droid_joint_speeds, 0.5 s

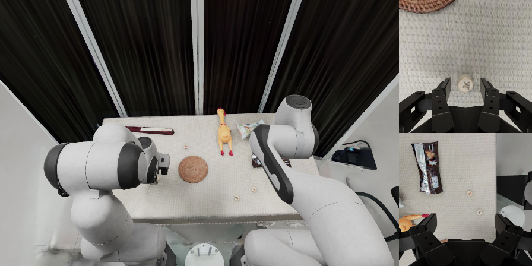R joints 1 -41 0 -153 -1 112 46, 331 -253 309, 0 -2 -100, -100 1 0, 85. L joints 3 5 -2 -164 2 169 44, 352 251 30, 0 0 -100, -100 0 0, 45. Camera -120 8 1130, 56 3 -83, 4 -100 -1

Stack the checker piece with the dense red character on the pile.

[0.00, 0.00, 0.00, 0.00, 0.00, 0.00, 0.00, 0.00, -0.05, -0.10, -0.07, 0.17, -0.02, -0.27, -0.10, 0.48]
